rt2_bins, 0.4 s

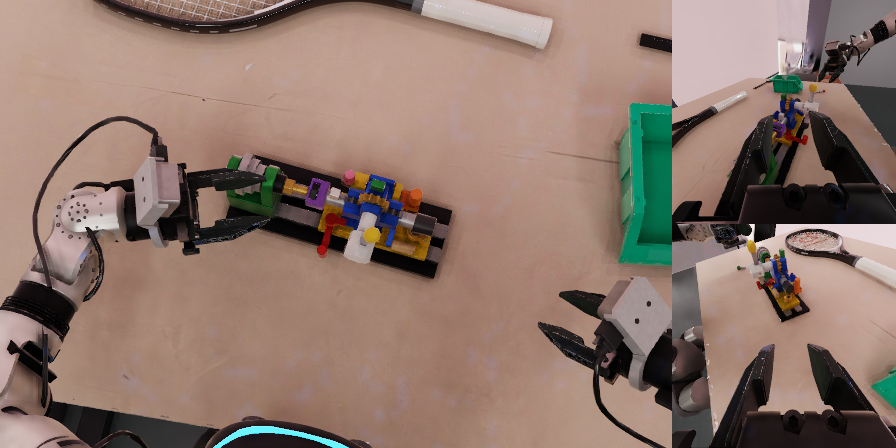R 272 -206 106, 33 79 -51, 89 -44 -11, 37. L 311 113 145, 35 -94 3, -94 -35 2, 38. Camera 81 -19 936, 27 6 -96, 22 -98 0

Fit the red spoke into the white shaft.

0 122 93 118 99 141 109 138 128 128 128 128 128 128 133
